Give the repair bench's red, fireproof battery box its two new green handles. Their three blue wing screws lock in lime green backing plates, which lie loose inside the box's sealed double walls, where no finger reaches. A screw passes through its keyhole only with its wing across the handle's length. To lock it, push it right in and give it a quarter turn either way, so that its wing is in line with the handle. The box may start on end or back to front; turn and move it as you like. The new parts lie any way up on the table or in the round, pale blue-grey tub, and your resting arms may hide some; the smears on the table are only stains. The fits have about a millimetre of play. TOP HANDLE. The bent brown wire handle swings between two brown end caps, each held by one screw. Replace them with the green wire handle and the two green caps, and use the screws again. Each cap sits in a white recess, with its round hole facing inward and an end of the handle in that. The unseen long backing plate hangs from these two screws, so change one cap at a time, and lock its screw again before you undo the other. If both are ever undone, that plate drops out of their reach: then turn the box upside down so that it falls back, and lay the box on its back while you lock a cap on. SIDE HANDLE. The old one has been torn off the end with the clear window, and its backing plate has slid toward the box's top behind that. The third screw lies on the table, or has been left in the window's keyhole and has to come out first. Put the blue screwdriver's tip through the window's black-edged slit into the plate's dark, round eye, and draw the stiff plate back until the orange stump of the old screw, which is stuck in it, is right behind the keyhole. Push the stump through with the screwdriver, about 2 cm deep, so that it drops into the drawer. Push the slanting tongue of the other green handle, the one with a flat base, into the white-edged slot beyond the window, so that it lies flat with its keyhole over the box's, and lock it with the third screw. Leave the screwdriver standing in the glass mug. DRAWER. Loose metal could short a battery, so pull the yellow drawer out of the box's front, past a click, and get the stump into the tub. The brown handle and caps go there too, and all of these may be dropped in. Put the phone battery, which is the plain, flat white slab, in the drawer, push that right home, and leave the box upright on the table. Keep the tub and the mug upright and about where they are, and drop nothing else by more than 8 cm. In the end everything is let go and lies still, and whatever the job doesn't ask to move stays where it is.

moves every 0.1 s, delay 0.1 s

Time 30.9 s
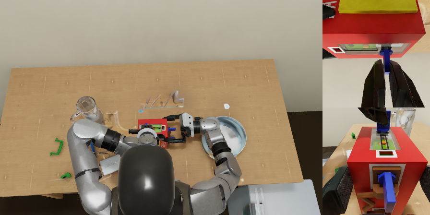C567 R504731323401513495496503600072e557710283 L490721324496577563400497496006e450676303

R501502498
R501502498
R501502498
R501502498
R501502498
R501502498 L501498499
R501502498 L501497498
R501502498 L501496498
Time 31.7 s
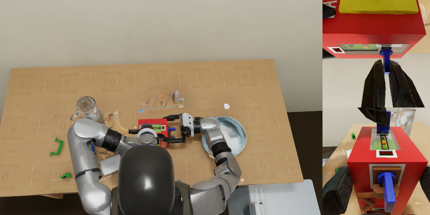C567 R504731323401513495496503600072e557710283 L490721324496578563400498496006e450675304

R501502498 L501495498e505485500
R501502498 L501494499e506481500
R501502498 L501495498
R501502498 L501498498
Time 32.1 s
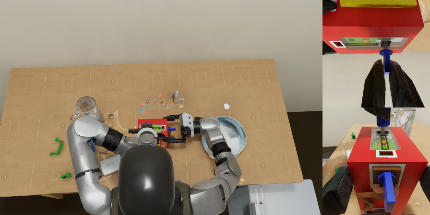C567 R504731323401513495496503600072e557710283 L490719324496577564400498496006e451671304

R501502498 L501497498
R501502498 L501496498e505485499
R501502498 L501494499e506481498
R501502498 L501497498
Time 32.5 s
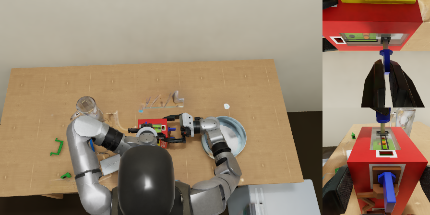C567 R504731323401513495496502600072e557710283 L491716325496576565400498496006e452667303

R501502498 L500501496
R501502498 L500500496
R501502498 L501497496e505486497
R501502498 L503497497e507484497
